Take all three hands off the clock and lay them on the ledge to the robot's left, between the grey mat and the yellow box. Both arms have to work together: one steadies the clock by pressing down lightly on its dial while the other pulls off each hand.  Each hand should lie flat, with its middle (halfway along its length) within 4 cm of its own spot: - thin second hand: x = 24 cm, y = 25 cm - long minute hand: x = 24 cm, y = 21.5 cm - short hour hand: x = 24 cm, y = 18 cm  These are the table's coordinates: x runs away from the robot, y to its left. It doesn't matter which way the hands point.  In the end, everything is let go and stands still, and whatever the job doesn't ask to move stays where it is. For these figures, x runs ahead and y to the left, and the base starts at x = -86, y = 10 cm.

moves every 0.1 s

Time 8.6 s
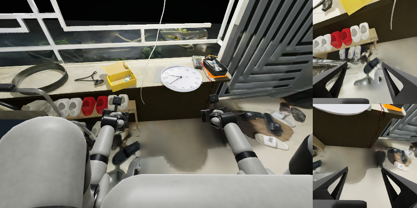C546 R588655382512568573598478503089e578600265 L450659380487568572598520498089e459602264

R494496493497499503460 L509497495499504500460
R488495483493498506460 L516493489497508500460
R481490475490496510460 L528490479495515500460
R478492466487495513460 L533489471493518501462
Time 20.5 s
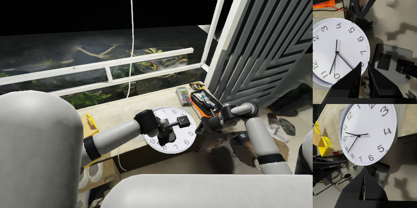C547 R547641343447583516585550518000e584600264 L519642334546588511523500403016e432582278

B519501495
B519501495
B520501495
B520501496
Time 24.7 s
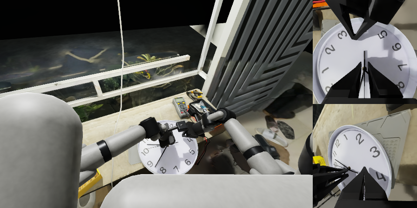C547 R537662346447583515584551517000e585598268 L523660336546588511523500403016e442588275

hold
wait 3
R502504501 L499503499
R503510502 L498507499
R504511502 L498508499
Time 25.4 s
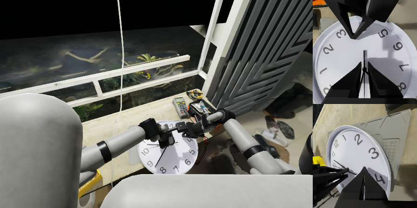C547 R538664347447583515584551518000e585597268 L523662335546588510522500403016e442589275

R503509501 L499507500
R501505501 L500504501
R500505500 L500502501
R500505500
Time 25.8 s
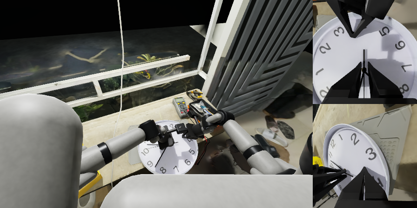C547 R538666347447583515584551518000e585597269 L523664335546588510522499403016e442589274

R500505500
R501505500 L500499501501500499484
R503504500 L500499501501500499484
R503504500 L499500500500500500495
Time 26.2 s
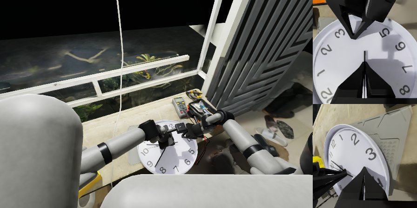C547 R537666347446583515584552519000e585596269 L523664336547588511523500403003e442590274

R502503500
R502503500
R502503500
R502503500 L499498500
R502503500 L499496500
R503503500 L499493500
R503503500 L499490500
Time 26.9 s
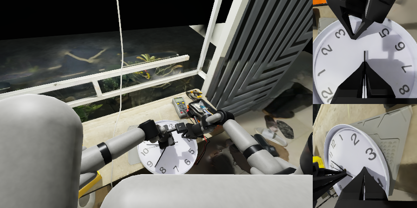C547 R537666347446583515584552519000e585596269 L523663336547588511523500403003e442589274

R502503500 L499485500
R502503500 L499483500
R503503500 L501483500
R503503500 L501486499
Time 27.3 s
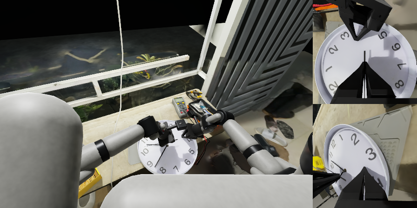C547 R537666347446583515584552519000e585596269 L522658336546588512523501403003e440588275

R503503500 L501492498
R504503500 L501496498
R503503500 L501498497
R503503500 L501498498
